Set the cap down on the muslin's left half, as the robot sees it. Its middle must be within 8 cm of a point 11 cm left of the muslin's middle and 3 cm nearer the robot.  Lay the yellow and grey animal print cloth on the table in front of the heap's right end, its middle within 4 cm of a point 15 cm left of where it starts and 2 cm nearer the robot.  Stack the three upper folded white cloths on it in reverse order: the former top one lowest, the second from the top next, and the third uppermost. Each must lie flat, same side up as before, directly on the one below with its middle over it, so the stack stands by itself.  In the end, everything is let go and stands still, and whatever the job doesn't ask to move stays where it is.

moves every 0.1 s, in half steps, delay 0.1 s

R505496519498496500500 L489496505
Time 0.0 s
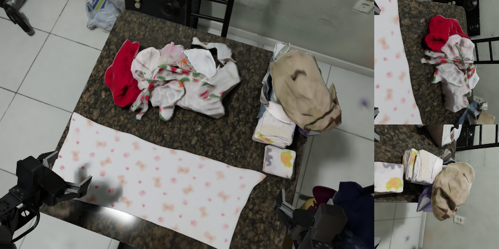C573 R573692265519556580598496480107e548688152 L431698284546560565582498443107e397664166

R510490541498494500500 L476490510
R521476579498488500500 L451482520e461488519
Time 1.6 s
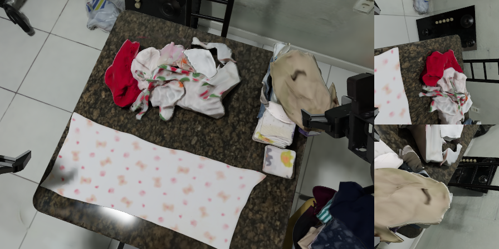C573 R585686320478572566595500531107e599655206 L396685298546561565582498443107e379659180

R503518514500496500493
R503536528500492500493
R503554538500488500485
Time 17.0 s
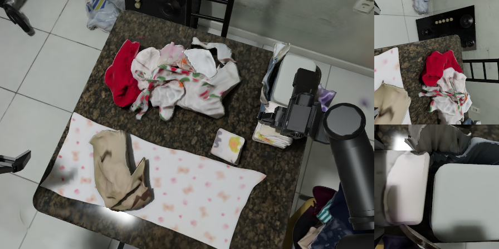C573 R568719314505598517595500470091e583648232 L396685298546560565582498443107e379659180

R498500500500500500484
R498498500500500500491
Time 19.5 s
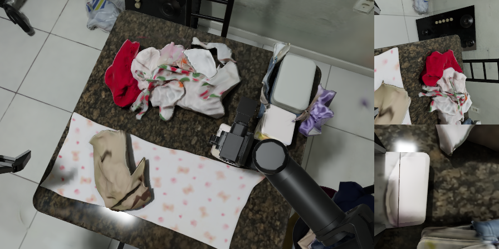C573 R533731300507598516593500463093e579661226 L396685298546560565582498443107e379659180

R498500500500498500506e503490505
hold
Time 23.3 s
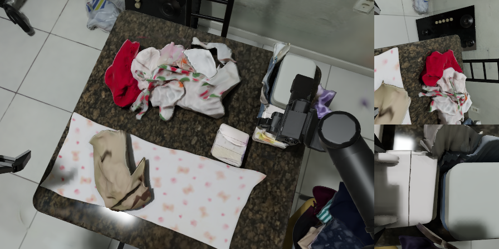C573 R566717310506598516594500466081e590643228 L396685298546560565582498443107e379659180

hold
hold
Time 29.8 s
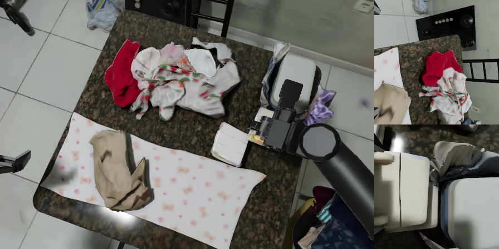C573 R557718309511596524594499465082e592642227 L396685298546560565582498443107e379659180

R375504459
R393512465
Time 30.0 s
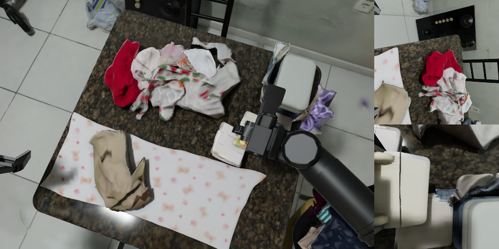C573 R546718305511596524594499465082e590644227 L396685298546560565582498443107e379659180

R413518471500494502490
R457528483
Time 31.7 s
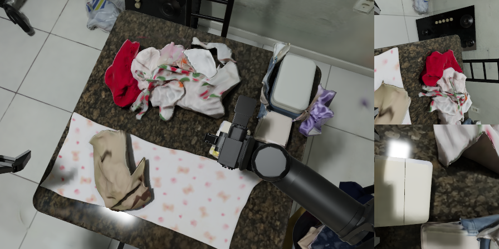C573 R532719299509597524595500468107e588647228 L396685298546560565582498443107e379659180

R571444436
R577454426e576456422
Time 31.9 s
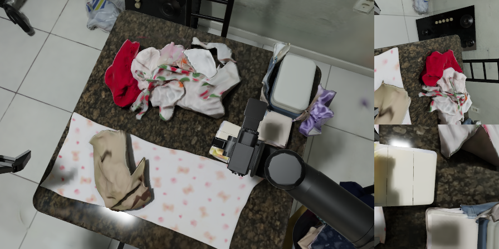C573 R538713294509597524594500467107e594645223 L396685298546560565582498443107e379659180

R574466429e566456423
R566470439
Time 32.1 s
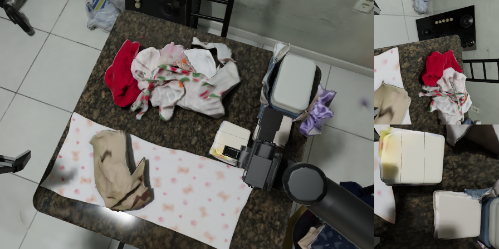C573 R545709287509597524594500467107e601641215 L396685298546560565582498443107e379659180

R547480454
R533484467
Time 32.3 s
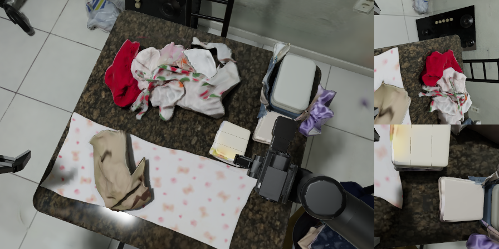C573 R552706280509597524594499467107e606637208 L396685298546560565582498443107e379659180

R515490486
R507496496
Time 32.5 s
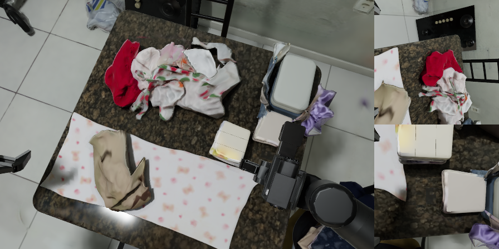C573 R554705278509597524594499467107e607636206 L396685298546560565582498443107e379659180

hold
hold
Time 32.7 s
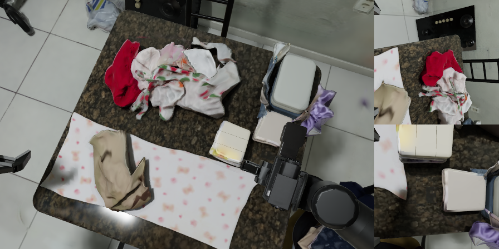C573 R554705278509597524594500467107e607636205 L396685298546560565582498443107e379659180

hold
hold
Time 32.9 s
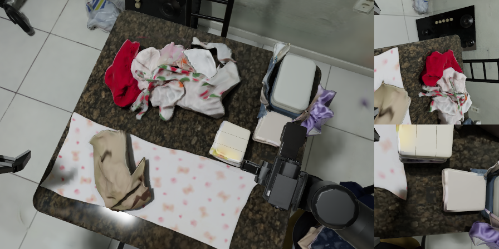C573 R554705278509597524594500467107e608636205 L396685298546560565582498443107e379659180

hold
hold
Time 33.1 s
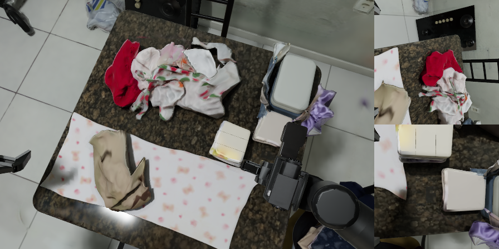C573 R554705278509597524594500467107e608636205 L396685298546560565582498443107e379659180

hold
hold
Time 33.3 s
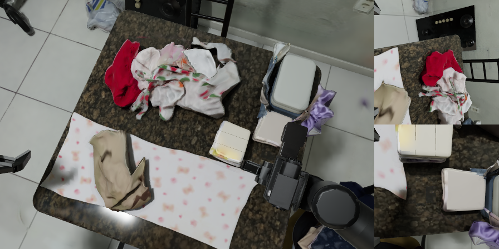C573 R554705278509597524594500467107e608636205 L396685298546560565582498443107e379659180

hold
hold
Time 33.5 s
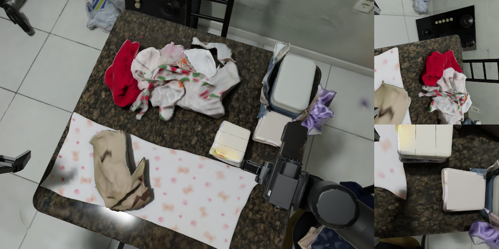C573 R554705278509597524594500467107e608636205 L396685298546560565582498443107e379659180

hold
hold
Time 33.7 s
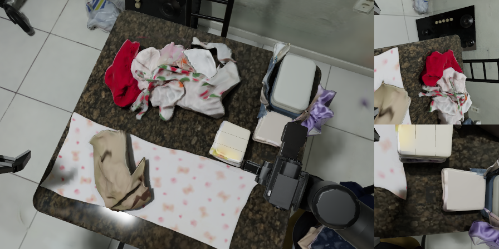C573 R554705278509597524594500467107e608636205 L396685298546560565582498443107e379659180

done
